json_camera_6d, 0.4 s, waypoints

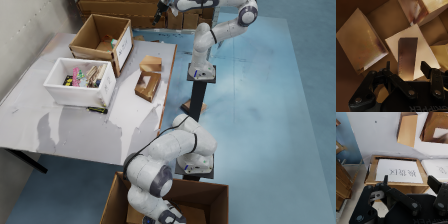R -97 -641 1466, -49 44 75, -13 82 -56, 88. L -19 749 1253, 22 64 74, -63 67 -39, 71. Camera 1256, 0 -56 -83
{"right": {"position": [-0.097, -0.641, 1.466], "rotation": [0.864, 0.368, 0.345, -0.125, 0.819, -0.559], "gripper": 0.088}, "left": {"position": [-0.019, 0.749, 1.253], "rotation": [0.741, 0.379, -0.554, -0.634, 0.669, -0.388], "gripper": 0.071}}

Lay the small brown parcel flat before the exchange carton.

{"right": {"position": [-0.097, -0.641, 1.466], "rotation": [0.864, 0.368, 0.345, -0.125, 0.819, -0.559], "gripper": 0.088}, "left": {"position": [-0.022, 0.769, 1.264], "rotation": [0.740, 0.371, -0.561, -0.640, 0.647, -0.416], "gripper": 0.071}}
